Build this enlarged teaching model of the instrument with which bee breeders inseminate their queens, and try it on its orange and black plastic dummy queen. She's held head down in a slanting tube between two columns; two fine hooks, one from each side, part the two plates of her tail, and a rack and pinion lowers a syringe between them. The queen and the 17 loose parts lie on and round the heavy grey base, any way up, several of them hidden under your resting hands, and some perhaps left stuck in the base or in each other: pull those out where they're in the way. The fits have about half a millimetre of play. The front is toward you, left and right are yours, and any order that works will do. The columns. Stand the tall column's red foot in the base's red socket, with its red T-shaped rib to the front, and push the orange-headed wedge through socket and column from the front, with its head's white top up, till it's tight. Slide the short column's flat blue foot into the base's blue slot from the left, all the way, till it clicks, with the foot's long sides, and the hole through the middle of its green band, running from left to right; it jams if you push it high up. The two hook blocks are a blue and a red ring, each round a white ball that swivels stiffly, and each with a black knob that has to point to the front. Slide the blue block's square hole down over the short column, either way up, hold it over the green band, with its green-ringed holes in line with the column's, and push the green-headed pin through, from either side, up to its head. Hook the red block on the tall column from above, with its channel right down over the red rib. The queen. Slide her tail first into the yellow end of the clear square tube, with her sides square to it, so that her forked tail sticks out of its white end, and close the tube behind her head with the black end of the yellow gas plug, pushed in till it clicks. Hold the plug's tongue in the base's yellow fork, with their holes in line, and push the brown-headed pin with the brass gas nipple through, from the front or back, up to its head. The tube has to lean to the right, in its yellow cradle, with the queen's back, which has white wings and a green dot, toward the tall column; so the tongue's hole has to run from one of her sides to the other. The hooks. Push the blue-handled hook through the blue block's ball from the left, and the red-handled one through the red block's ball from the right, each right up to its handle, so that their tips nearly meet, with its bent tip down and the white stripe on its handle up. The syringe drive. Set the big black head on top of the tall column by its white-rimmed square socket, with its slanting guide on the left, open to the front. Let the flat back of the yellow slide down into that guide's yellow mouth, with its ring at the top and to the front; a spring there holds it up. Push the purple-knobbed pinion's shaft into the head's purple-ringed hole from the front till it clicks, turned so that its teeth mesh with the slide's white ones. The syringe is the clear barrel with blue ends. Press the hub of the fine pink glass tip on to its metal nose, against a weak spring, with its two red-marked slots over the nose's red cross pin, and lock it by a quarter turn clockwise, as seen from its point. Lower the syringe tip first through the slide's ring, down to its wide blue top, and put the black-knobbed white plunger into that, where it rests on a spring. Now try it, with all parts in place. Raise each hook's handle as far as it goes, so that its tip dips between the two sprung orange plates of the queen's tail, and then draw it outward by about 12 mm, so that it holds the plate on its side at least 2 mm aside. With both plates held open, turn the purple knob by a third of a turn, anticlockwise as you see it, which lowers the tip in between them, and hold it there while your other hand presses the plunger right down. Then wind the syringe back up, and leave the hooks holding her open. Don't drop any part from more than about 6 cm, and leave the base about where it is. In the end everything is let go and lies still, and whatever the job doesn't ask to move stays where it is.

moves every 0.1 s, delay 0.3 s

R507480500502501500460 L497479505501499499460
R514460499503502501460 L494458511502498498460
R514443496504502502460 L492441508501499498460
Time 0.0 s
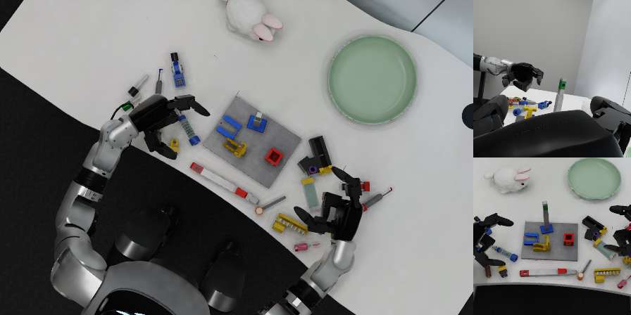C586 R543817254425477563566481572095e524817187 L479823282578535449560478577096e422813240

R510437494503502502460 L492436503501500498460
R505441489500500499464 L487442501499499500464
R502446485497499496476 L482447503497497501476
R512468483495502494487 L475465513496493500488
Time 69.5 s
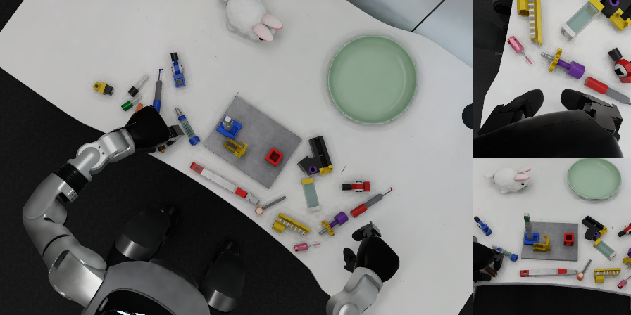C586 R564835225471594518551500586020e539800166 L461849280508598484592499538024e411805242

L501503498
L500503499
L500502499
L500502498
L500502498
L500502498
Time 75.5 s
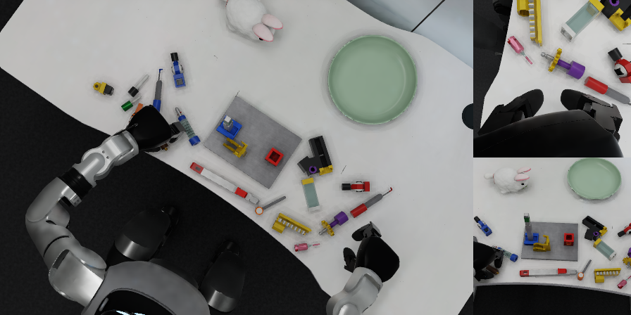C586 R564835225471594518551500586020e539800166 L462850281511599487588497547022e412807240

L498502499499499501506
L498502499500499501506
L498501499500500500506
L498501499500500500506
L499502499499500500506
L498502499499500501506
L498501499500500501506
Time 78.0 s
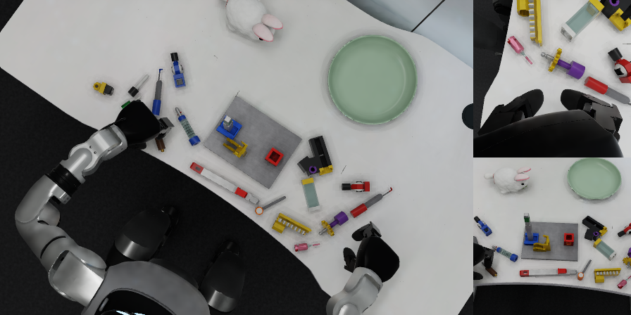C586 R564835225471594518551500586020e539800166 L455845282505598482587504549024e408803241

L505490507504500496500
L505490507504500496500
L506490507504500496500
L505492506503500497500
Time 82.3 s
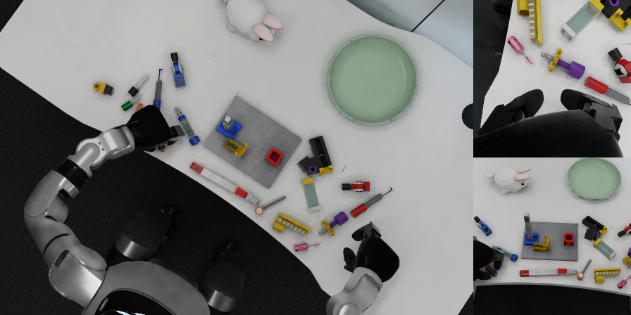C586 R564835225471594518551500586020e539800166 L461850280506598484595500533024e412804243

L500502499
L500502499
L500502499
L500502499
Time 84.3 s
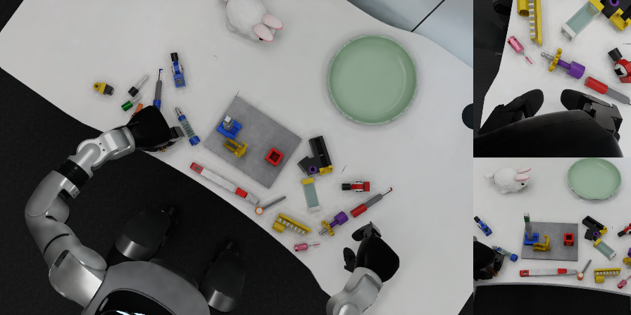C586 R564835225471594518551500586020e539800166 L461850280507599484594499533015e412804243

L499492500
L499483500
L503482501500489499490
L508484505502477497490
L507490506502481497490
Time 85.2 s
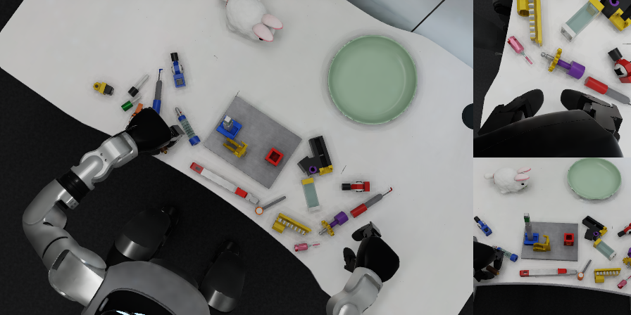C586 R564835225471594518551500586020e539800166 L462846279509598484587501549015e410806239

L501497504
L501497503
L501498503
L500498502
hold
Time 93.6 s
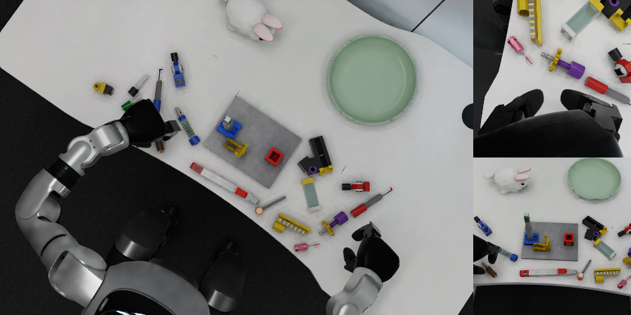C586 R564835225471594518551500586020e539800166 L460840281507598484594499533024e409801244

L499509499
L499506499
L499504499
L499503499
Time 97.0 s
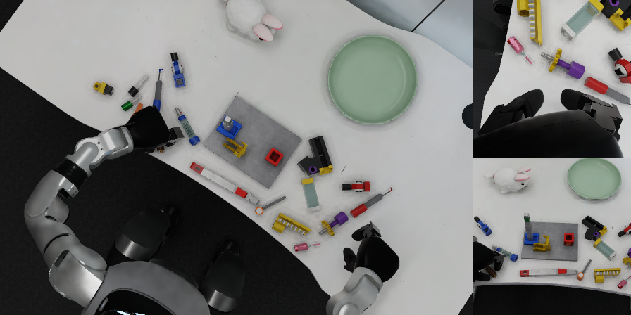C586 R564835225471594518551500586020e539800166 L460850279506598483595499530024e412804243

L500501498500500500488
L500501498500500500488
L500501499500500500488
hold
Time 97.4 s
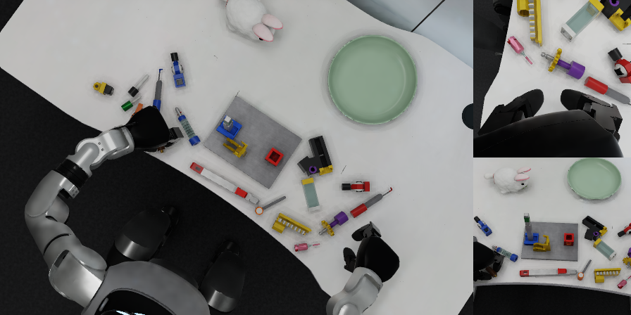C586 R564835225471594518551500586020e539800166 L460850280506599484595499531015e412804243

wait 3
L500494500
L500488500
L501485501500496500490
L504483504501492498490
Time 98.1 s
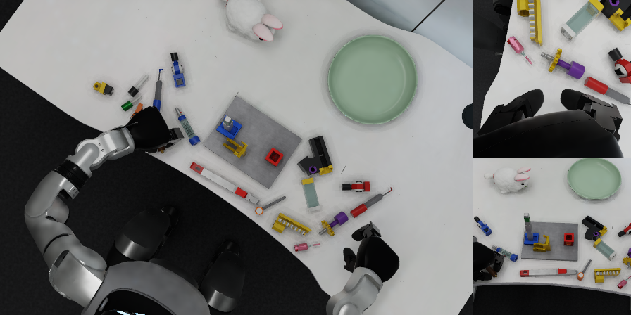C586 R564835225471594518551500586020e539800166 L460850279506599484595500530015e411804243

L505487505502485498490
L506491506502479498490
L505493506502484499490
L502494507502492500490
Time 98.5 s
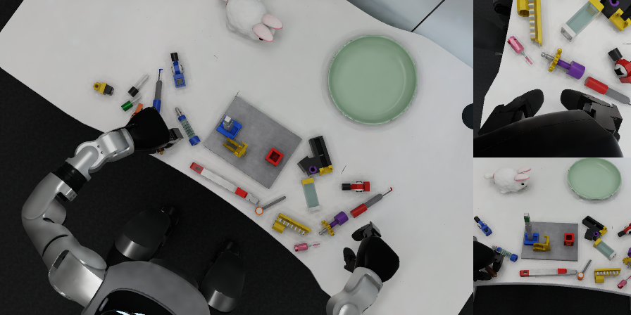C586 R564835225471594518551500586020e539800166 L461847279505598483593501537015e410805241

L500495505502498500490
L501496503
L501496503
L501496503
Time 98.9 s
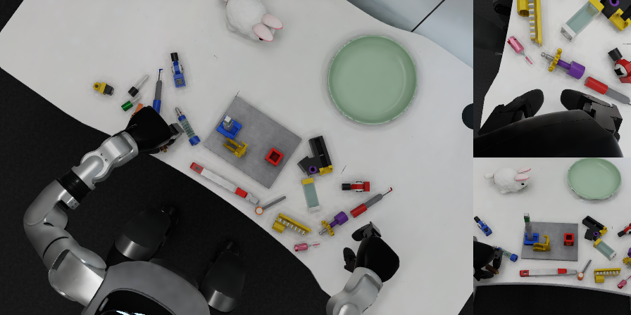C586 R564835225471594518551500586020e539800166 L462846279508598484587501550015e410807239

L501497502
L500497502
L500498502
hold
hold
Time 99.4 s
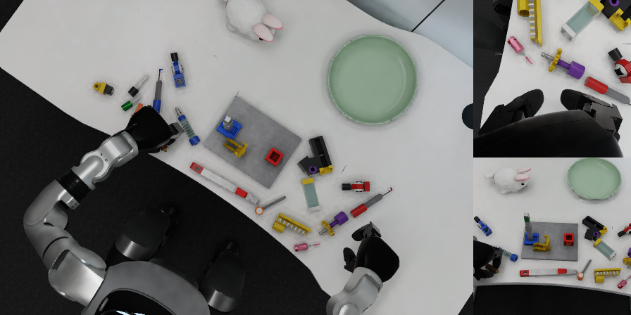C586 R564835225471594518551500586020e539800166 L462846280509599485587500550015e410807239

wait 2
L499504500
L499508500
L500508499
L501509497
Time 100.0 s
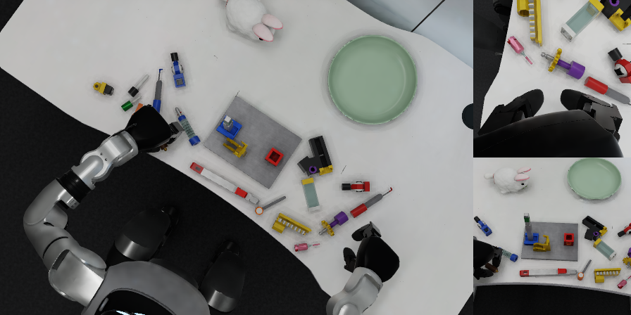C586 R564835225471594518551500586020e539800166 L462845280509599486587499550015e411807239

L501509498
L501507498500501499490
L501508498
L501509497
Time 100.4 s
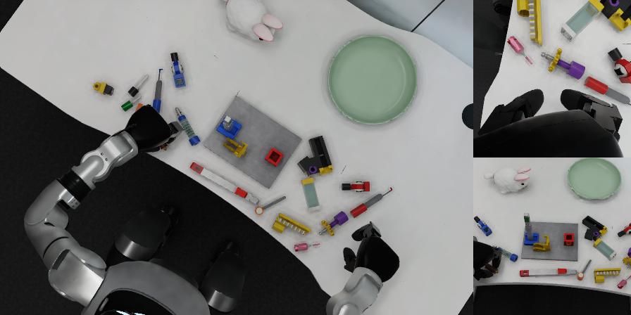C586 R564835225471594518551500586020e539800166 L462848281509599486586499550015e411807239

L500509497
L501505497
L501503497
L502502498
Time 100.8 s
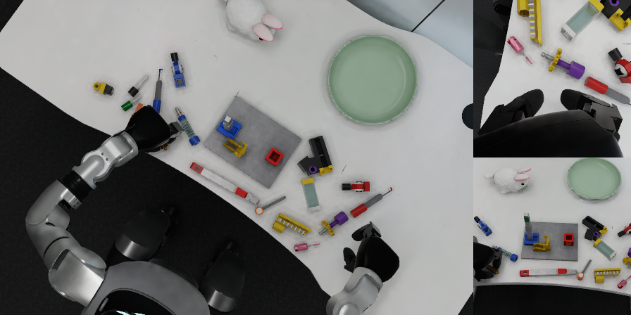C586 R564835225471594518551500586020e539800166 L462850281510599487587498550015e411808239

L502502498
L501502497
L501502498
L501502498
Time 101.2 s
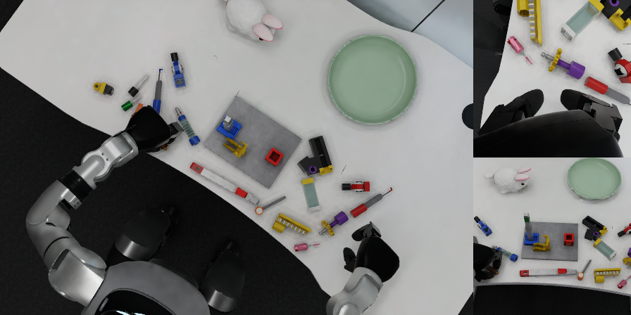C586 R564835225471594518551500586020e539800166 L462850281510599487587498550015e412808239

L500502498
L499502498
L499501499
hold
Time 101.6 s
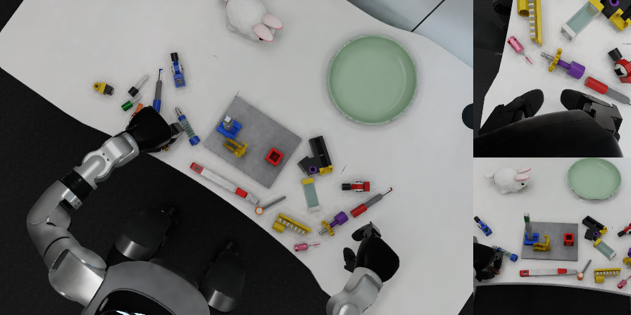C586 R564835225471594518551500586020e539800166 L462850280510599487587497549015e412808239

L499501499
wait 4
L499501499499500501518
L499501499499500501518
L499501500499500500515
L499501500500500500510
L499501500500499500509
L499501500500499501508
L499501499499499501507
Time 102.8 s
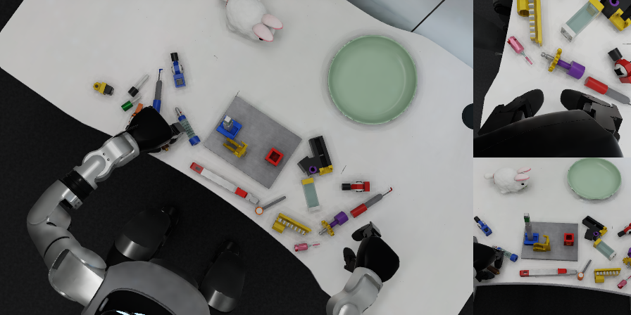C586 R564835225471594518551500586020e539800166 L462850280511599487587497549020e412808239

L499501499499500501507
L499501499500500500507
L499501499500500500507
L499501500500500500507
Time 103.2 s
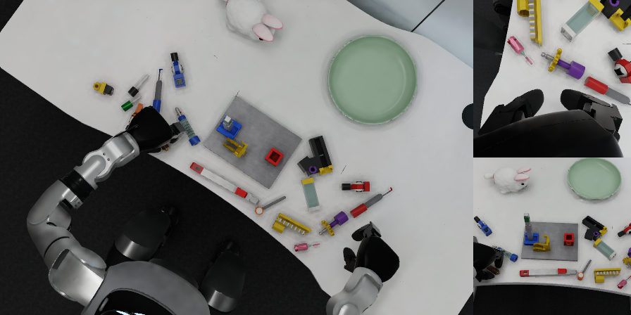C586 R564835225471594518551500586020e539800166 L462850280510599487587497549021e412808239

L499501499500500501507
L499502499500500501507
L499501500500500501507
L499501499499500500507
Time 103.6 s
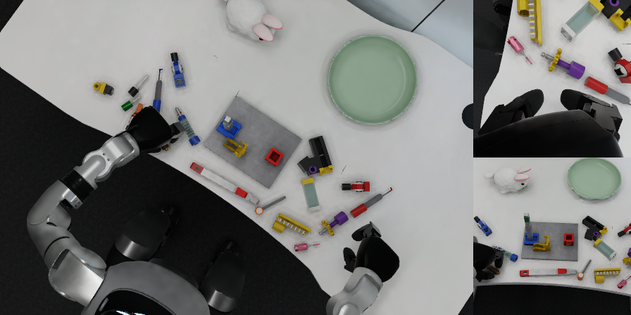C586 R564835225471594518551500586020e539800166 L462850280511599487587497549021e412808239

L499501499499500500507
L499494501500500500507
L498488502500500501507
L498481503500500500507
L501475505502500498506
L501476509503500496505
L499482511503500496505
L498486512502500496505
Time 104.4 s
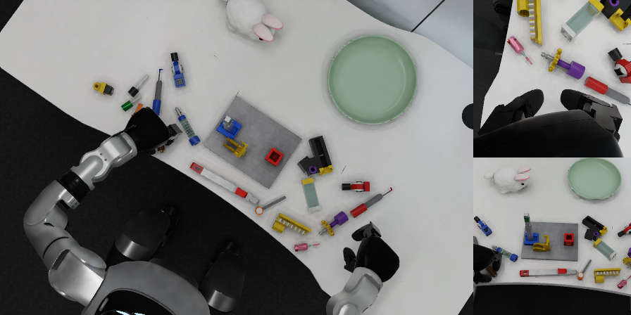C586 R564835225471594518551500586020e539800166 L460848279506598483587503549024e410806239

L498488511502500496505
L498488511503500496505
L499487511504500496500
L499488512503500496500
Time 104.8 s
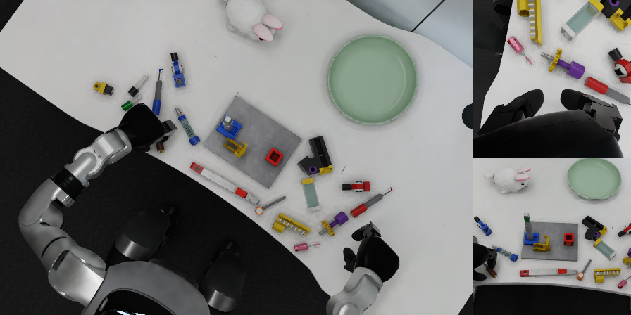C586 R564835225471594518551500586020e539800166 L457846281505598482587504550024e409805240

L500489511503500496500
L502489509503500496500
L505488508504500496500
L506489508504500496500
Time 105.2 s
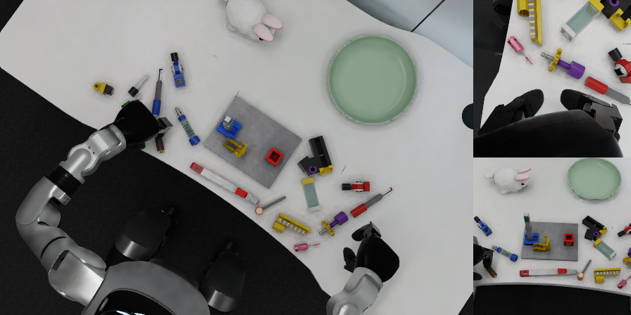C586 R564835225471594518551500586020e539800166 L454845282505598481587505550024e408804240

L506489507504500496500
L506489507504500496500
L506489507504500496500
L505491506503500497500
L504494504
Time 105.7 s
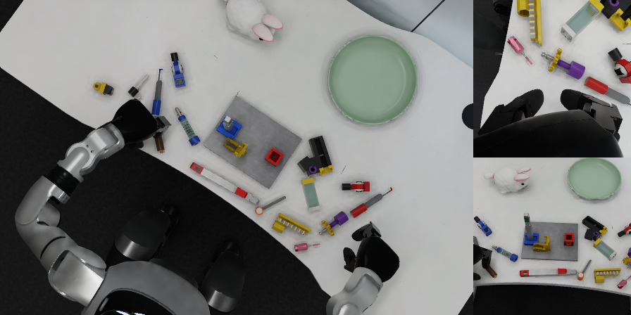C586 R564835225471594518551500586020e539800166 L454844283506598482587504550024e408803240

L502497502
L501499501
hold
hold
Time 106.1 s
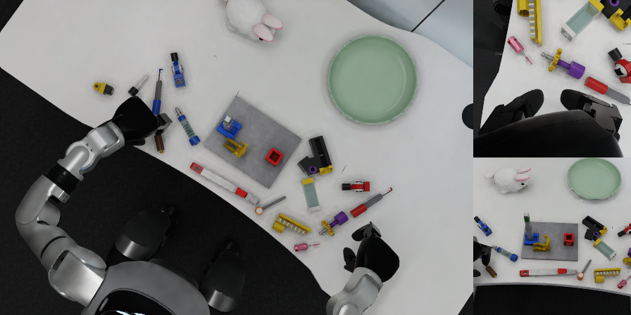C586 R564835225471594518551500586020e539800166 L455842284508598485587500550024e408803241

hold
L506483497501509500496
L512467494501518500500
L514492489500522500500
L512527485498521500500
L504534489498513502500
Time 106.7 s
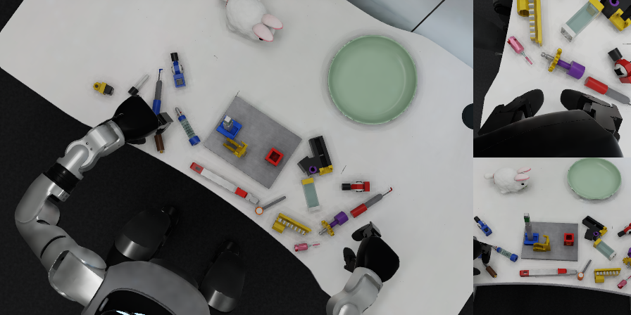C586 R564835225471594518551500586020e539800166 L457837284507599486591500542024e408802242

L498521494498506503500
L498507497
L499504498
L500503498
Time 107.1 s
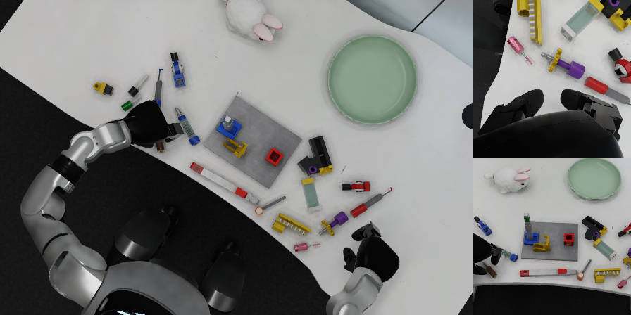C586 R564835225471594518551500586020e539800166 L460843281505599484597499525024e411802245

L500502498
L499502499
hold
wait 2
L500501499
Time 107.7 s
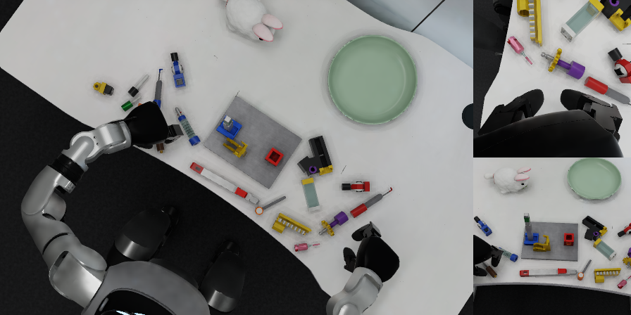C586 R564835225471594518551500586020e539800166 L460843281504598483597500525024e411802245

L501502499
L501506499
L500510498
L499508499
L500507499
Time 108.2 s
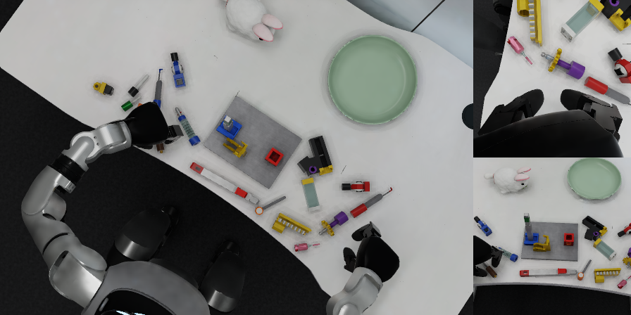C586 R564835225471594518551500586020e539800166 L460844280504598483597500525024e411802245

L500508498
L500509498
L500508499
L499509499
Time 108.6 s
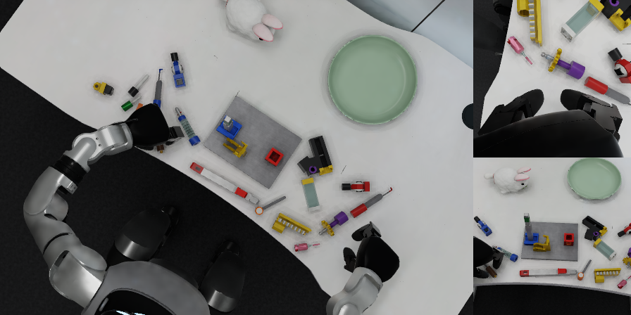C586 R564835225471594518551500586020e539800166 L461847280504598483597500525024e412803245

L500508499
L500505499
L500502500
L501502499
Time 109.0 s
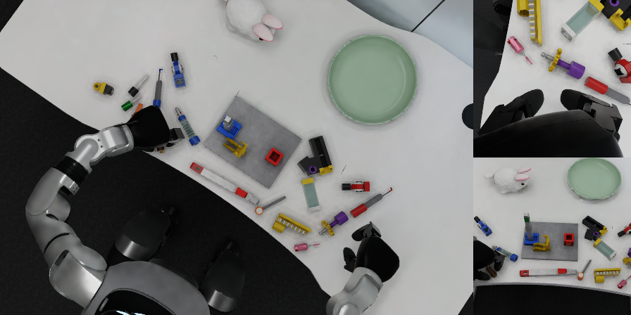C586 R564835225471594518551500586020e539800166 L460850279504598483597500525024e413804245

L501502499
L501502499
L501502499
L501502499
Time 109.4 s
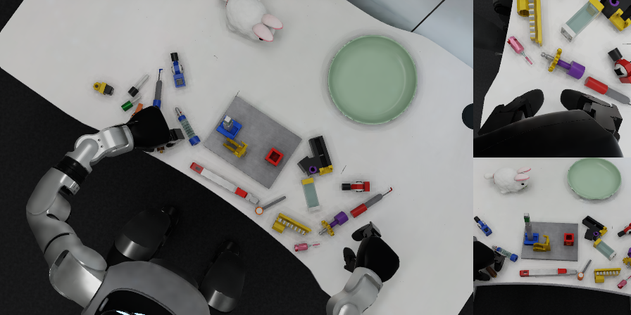C586 R564835225471594518551500586020e539800166 L460850279504598483597500524024e413804245

L501502499
L501502499
L501502499
L501502499
L501502499
L501502499
L501502499500500500477
L501502499500500500477
L501501499500500499486
L500501499500500500488
L500501499500500500488
L500501500500500500488
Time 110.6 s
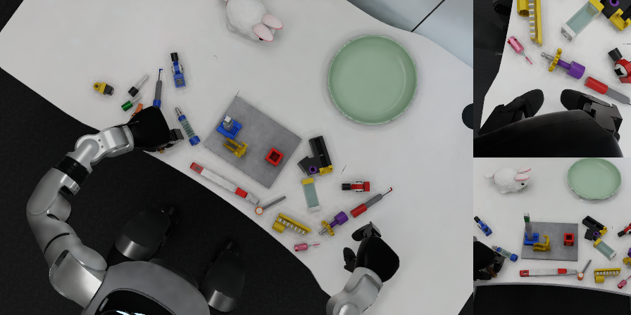C586 R564835225471594518551500586020e539800166 L460850279504599483597500525015e413804244

hold
hold
hold
hold
L500493499
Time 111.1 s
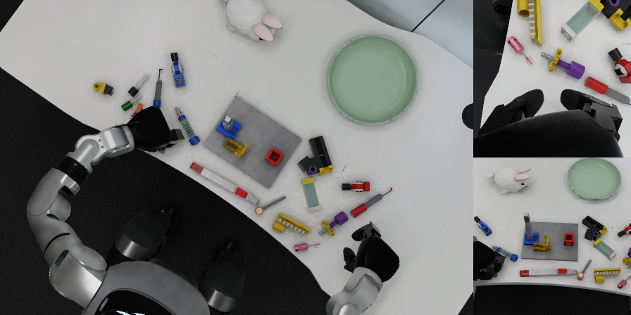C586 R564835225471594518551500586020e539800166 L461850279505599484597499525015e413804244

L500486499
L502484501500494500490
L505483506502488498490
L506488506502480497490
L506490505502475497490
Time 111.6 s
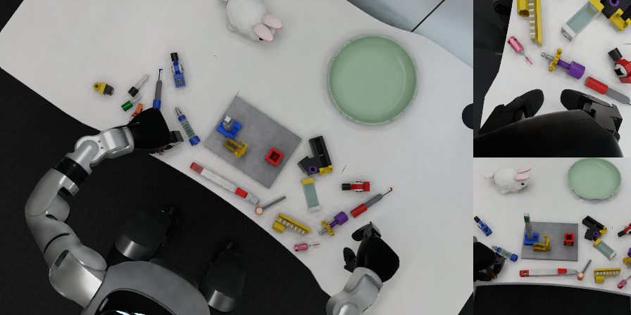C586 R564835225471594518551500586020e539800166 L460848278502598482597502525015e412804243

L504492505502482498490
L501492507503491499490
L500494506502498499490
L501495503
